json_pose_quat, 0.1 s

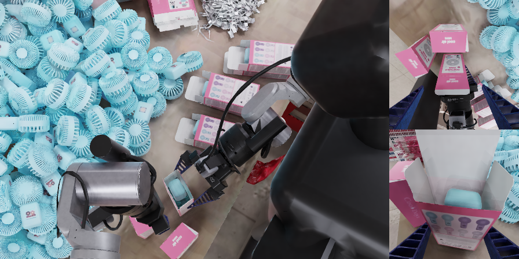R 248 138 85, 34 87 -35, 93 -36 0, 78. L 278 193 227, -7 -11 -99, 86 -51 0, 103. Camera 129 268 1113, 16 -27 -95, -86 -51 0
{"right": {"position": [0.248, 0.138, 0.085], "rotation": [0.321, -0.677, -0.465, -0.472], "gripper": 0.078}, "left": {"position": [0.278, 0.193, 0.227], "rotation": [0.032, 0.867, 0.494, -0.059], "gripper": 0.103}}

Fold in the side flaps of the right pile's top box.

{"right": {"position": [0.250, 0.139, 0.080], "rotation": [0.321, -0.677, -0.464, -0.472], "gripper": 0.037}, "left": {"position": [0.277, 0.190, 0.226], "rotation": [0.033, 0.868, 0.492, -0.059]}}
